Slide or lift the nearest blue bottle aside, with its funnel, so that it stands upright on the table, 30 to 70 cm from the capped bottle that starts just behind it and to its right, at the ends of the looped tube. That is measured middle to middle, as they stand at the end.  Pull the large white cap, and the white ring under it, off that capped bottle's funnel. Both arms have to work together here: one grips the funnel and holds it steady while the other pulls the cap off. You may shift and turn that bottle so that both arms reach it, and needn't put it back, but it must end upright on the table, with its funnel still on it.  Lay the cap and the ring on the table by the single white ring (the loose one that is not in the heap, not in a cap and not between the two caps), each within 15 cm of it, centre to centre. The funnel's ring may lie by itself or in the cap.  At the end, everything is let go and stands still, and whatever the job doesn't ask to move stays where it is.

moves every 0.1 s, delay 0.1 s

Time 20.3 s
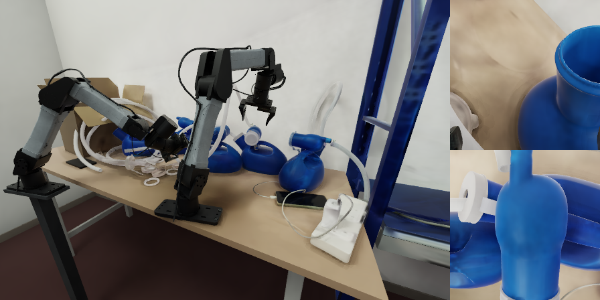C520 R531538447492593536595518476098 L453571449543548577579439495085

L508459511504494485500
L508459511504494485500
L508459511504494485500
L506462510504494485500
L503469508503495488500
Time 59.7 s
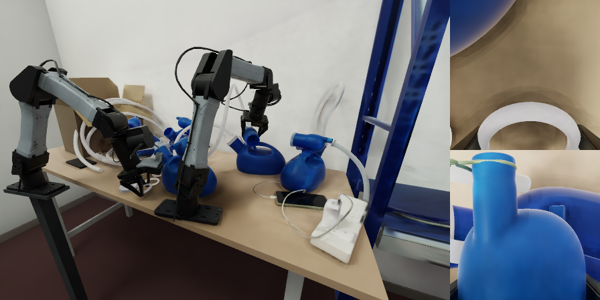C520 R526554447484593533599517501065 L428589394524597505500505400056

R498499499
hold
hold
hold
hold
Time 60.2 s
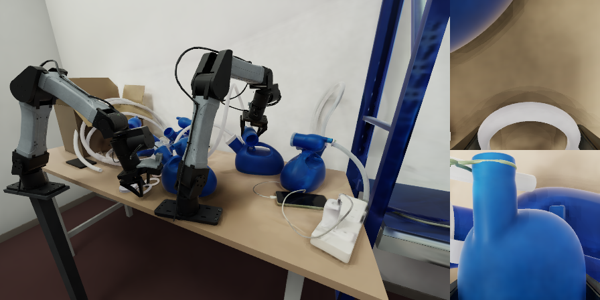C520 R525553447482593533598519501065 L428589394524597506501506400056

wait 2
R501500500500500499522 L500500500500500500514
R501500500500500499522 L500500500500500500511
R501500500500500499519 L500500500500500500508
R501503500
R501506500
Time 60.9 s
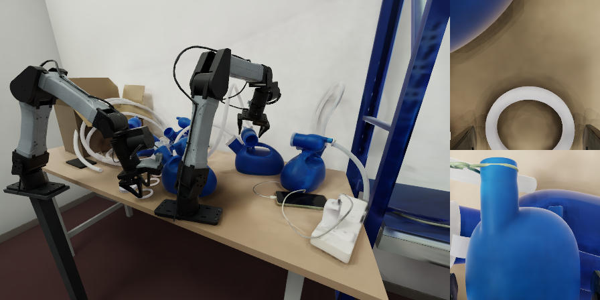C520 R525552447483593534599517501086 L428589394524597506501506400067

R501506500
R501506499
R501506499
R503495495500500501500 L497491499
R504484492501500501500 L493481499
R506474489503500501500 L488466498
R506465489505500500500 L485449498
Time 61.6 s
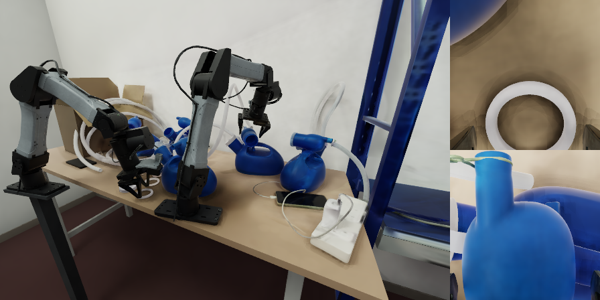C520 R526550445484593534598518499086 L426589394522597506501506400067

R503463489506499501500 L484432496500500496500
R500462488505498501500 L482425496500500495500
R499461488506498501500 L478427497
R498461487506498501500 L473432498
R496473490504498502500 L478454500
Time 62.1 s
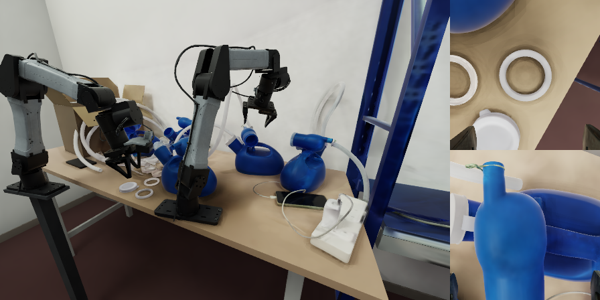C520 R531538441486590541599516498086 L422567392525597505500505400067

R494484494502497502500 L482473502
R493493498501497502500 L487488503
R495496499501497502500 L491492503
R497496500 L495491503
R497496501 L497490502
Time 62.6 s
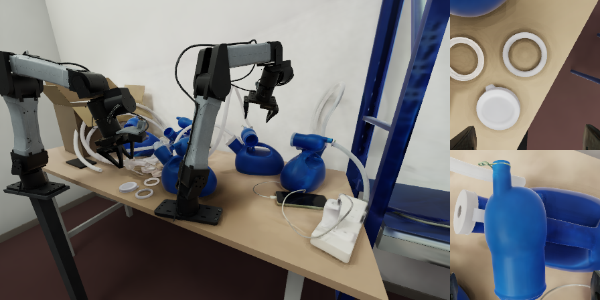C520 R530533439484589542598518498086 L417560392523597505500505400067

R498497501 L498490502
R499499501 L499491502
L500493501
L501497500
hold
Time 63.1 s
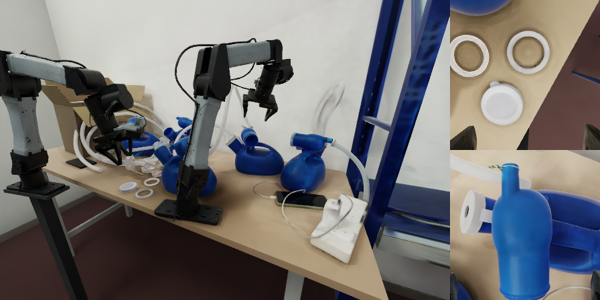C520 R529532439483589543598518501086 L416558392524597506501506400067

hold
hold
hold
hold
hold
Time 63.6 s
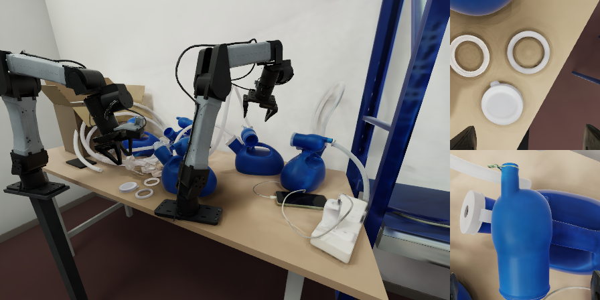C520 R529532439483589543598519501086 L416558392524597506501506400067

hold
hold
hold
hold
hold
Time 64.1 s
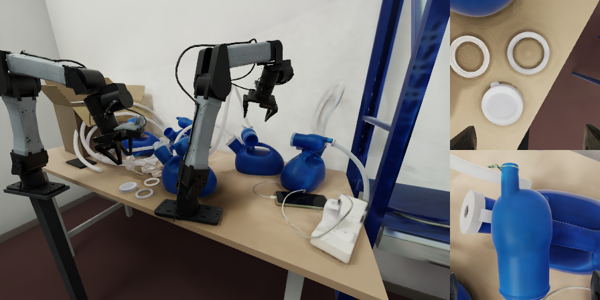C520 R529532439483589543598519501086 L417558392525597506501506400067

hold
hold
hold
hold
hold
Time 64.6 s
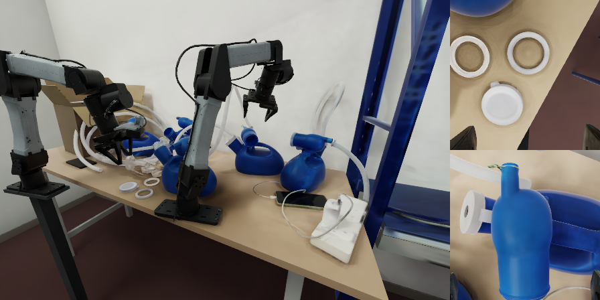C520 R529532439483589543598519501086 L417558392525597506501506400067

done
